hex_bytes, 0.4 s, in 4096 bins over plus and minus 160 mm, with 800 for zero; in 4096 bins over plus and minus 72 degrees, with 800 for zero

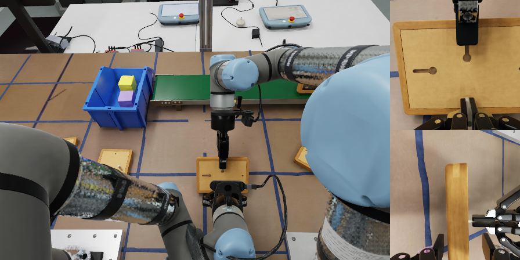R 63 658 313, -2 73 -69, -2 -69 -73, 48. L 62 697 234, 2 74 67, 100 0 -3, 7. Camera 746, -3 83 56, 100 4 0

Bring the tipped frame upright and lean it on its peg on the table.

8007FB814805800800FFD800800800800800800FFD
